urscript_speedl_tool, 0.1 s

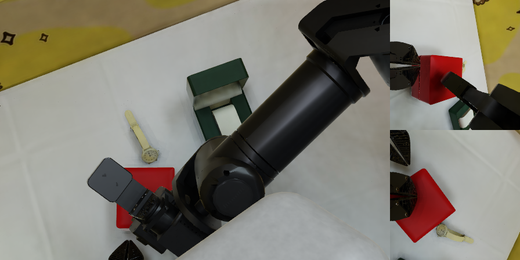R -87 920 72, -27 94 19, 58 0 81, 0. L -114 935 8, -1 58 82, 100 -1 2, 0. Camera 1013, 0 97 22, 100 0 0

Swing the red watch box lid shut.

speedl(in_tool([0.004, -0.001, 0.005, 0.00, 0.00, 0.00]), a=5) # right
rq_move(255) # right
speedl(in_tool([0.002, -0.003, 0.000, 0.00, 0.00, 0.00]), a=5) # left
rq_move(255) # left
